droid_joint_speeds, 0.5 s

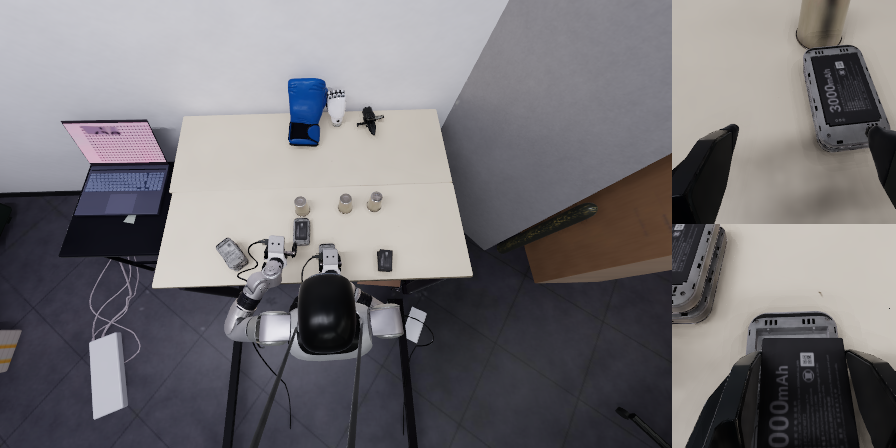R joints -14 -6 52 -25 44 34 -73, 248 1 32, 82 4 -57, 1 -100 -6, 48. L joints -8 47 -5 -41 -79 52 46, 286 160 84, 80 -11 -58, -14 -99 0, 73. Camera 0 -15 1006, 35 -2 -94, -6 -100 0

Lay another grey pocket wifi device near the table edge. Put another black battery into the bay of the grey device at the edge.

[0.00, 0.00, 0.00, 0.00, 0.00, 0.00, 0.00, 0.55, 0.00, 0.00, 0.00, 0.00, -0.01, 0.00, 0.00, 0.11]
